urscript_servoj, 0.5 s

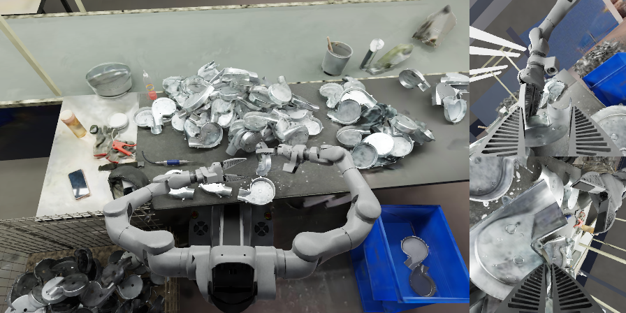R joints -16 -70 -79 -82 -56 53 -18, 577 -132 178, 31 82 -48, -16 54 82, 8. L joints 33 61 89 -94 -19 -44 -7, 473 -53 194, 24 -97 -4, -76 -16 -63, 79. Camera -107 13 1402, 47 -1 -88, 2 -100 2
servoj([-0.2767, -1.2171, -1.3866, -1.4399, -0.9756, 0.9315, -0.3159]) # right
rq_move(238) # right
servoj([0.5808, 1.0643, 1.5557, -1.6465, -0.3257, -0.7753, -0.1261]) # left
rq_move(87) # left

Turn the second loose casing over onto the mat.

servoj([-0.4100, -1.1849, -1.3845, -1.3038, -1.0076, 0.8578, -0.7015]) # right
rq_move(255) # right
servoj([0.5989, 1.0794, 1.5596, -1.6443, -0.3077, -0.7931, -0.1119]) # left
rq_move(85) # left
